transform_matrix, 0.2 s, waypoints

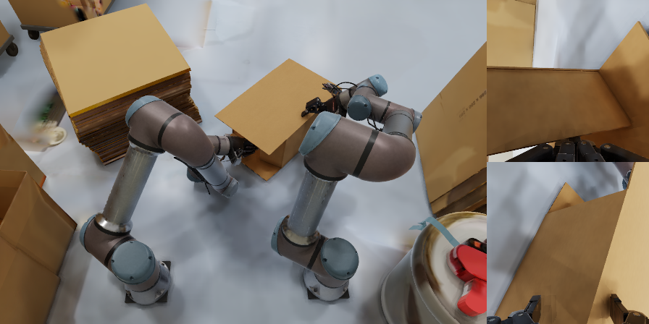R 576 -295 178, 17 62 -76, 20 74 64, 76. L 524 -112 80, 28 -88 -39, -11 38 -92, 1. Camera -335 -2 1211, 57 -2 -82, -2 -100 1
right matrix: -0.964 0.203 0.174 0.576 0.267 0.737 0.621 -0.295 -0.002 0.645 -0.765 0.178; gripper: 0.076
left matrix: -0.953 -0.115 0.281 0.524 -0.303 0.376 -0.876 -0.112 -0.005 -0.920 -0.393 0.080; gripper: 0.001

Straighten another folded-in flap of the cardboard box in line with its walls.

right gripper: 0.077
left matrix: -0.953 -0.112 0.281 0.505 -0.302 0.373 -0.877 -0.104 -0.007 -0.921 -0.389 0.082; gripper: 0.000
